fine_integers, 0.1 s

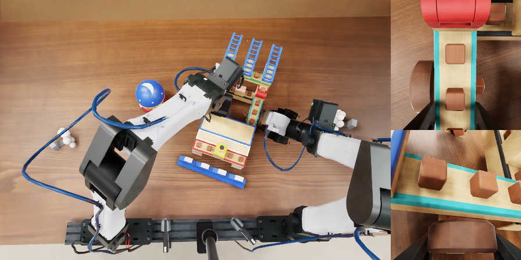R 328 -198 40, 51 62 -59, 86 -33 39, 51. L 370 -38 78, 32 -14 -94, -35 -93 2, 31. Camera 61 29 780, 30 -1 -95, -2 -100 0
32793,-19776,4042,-20399,-17092,-13209,5110,37014,-3804,7836,29613,-5359,5314,3086

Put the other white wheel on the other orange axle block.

32244,-19426,3799,-20261,-18131,-14401,896,36908,-3601,7564,29797,-5380,5192,0
